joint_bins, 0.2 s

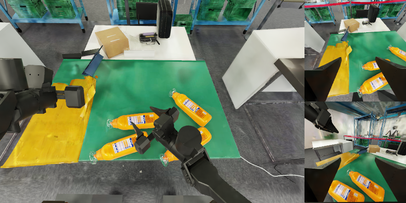R joints 32 67 28 34 -14 -1, 299 -15 331, 69 72 -8, 72 -69 -1, 86. L joints 0 69 75 -44 0 1, 353 248 398, 79 -1 -62, -2 -100 -1, 86. Camera 68 -34 762, 57 -2 -82, 1 -100 3

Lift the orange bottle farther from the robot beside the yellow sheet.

133 128 120 143 125 128 255 128 128 128 128 128 128 255
